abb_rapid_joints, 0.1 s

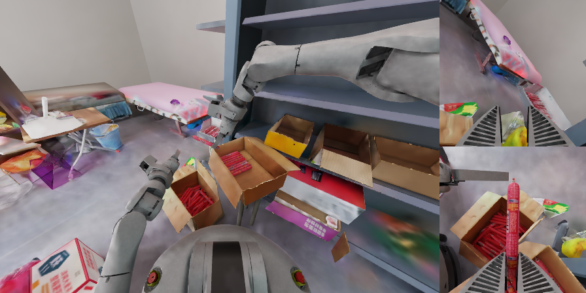R joints 59 -26 -105 -86 70 -53 36, 577 47 611, 16 38 -91, 98 -19 9, 15. L joints 72 0 -6 -131 -56 22 24, 591 254 539, 97 3 -23, 19 -65 73, 39. Base. Camera 38 24 987, 81 0 -58, 0 -100 0
T_ROB_R: MoveAbsJ [59.5,-26.3,-105.1,-86.5,69.6,-53.0,36.3], vmax, fine, tool0;
T_ROB_R: g_MoveTo 15.2;
T_ROB_L: MoveAbsJ [71.9,0.1,-5.6,-130.7,-56.1,22.4,23.7], vmax, fine, tool0;
T_ROB_L: g_MoveTo 39.3;
Set_base [0.0,0.0,0.0];

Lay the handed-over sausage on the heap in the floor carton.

T_ROB_R: MoveAbsJ [55.4,-23.7,-102.1,-83.3,71.4,-53.9,32.0], vmax, fine, tool0;
T_ROB_R: g_MoveTo 8.6;
T_ROB_L: MoveAbsJ [71.6,0.1,-5.8,-131.5,-56.6,23.2,24.6], vmax, fine, tool0;
T_ROB_L: g_MoveTo 40.3;
Set_base [-0.3,0.0,0.0];
